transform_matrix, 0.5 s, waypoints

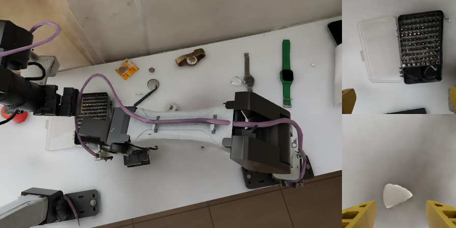R 125 77 33, 0 2 -100, 100 0 0, 50. L 233 249 182, 16 -2 -99, -18 -98 -1, 94. Camera 7 2 689, 30 -5 -95, -16 -99 0
right matrix: -0.002 1.000 0.004 0.125 1.000 0.002 0.019 0.077 0.019 0.004 -1.000 0.033; gripper: 0.050
left matrix: 0.972 -0.176 0.155 0.233 -0.175 -0.984 -0.022 0.249 0.157 -0.006 -0.988 0.182; gripper: 0.094

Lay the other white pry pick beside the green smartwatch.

right matrix: -0.026 1.000 -0.001 0.122 1.000 0.026 -0.005 0.072 -0.005 -0.002 -1.000 0.007; gripper: 0.043
left matrix: 0.972 -0.176 0.156 0.233 -0.175 -0.984 -0.022 0.249 0.157 -0.006 -0.988 0.182
